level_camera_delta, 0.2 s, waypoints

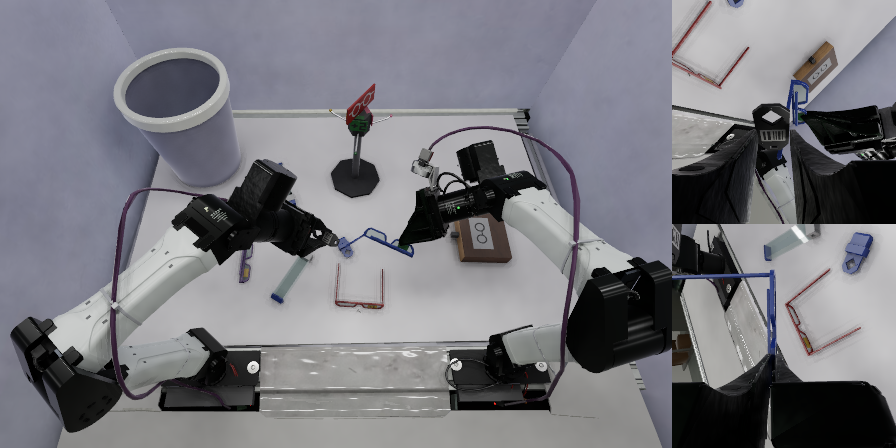R 138 663 341, -87 49 0, 39 71 58, 3. L -29 620 324, 44 80 41, 42 -59 70, 25. Camera 851, 0 87 49, 100 0 0

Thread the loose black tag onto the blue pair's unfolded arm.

R504505508491513499497 L509477508506499494475
